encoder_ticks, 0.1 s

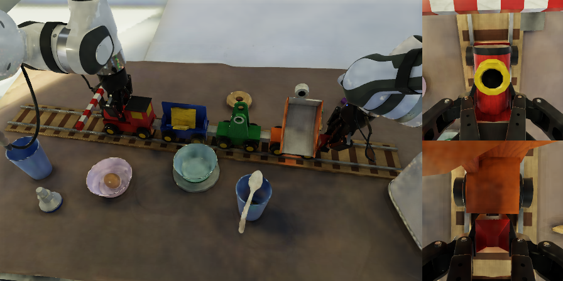R joints -8 13 17 -124 24 138 -93, 555 -250 49, 0 32 -95, 100 -7 -2, 33. L joints -19 16 9 -111 -3 126 -90, 602 331 84, 0 1 -100, 99 -11 0, 47. Camera 9 2 705, 63 8 -77, 9 -100 -3
1962,2200,2242,633,2318,3620,989,33,1827,2228,2147,787,2019,3478,1029,47

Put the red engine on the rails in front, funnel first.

1991,2209,2248,644,2301,3642,1040,0,1822,2232,2148,789,2019,3480,1024,6
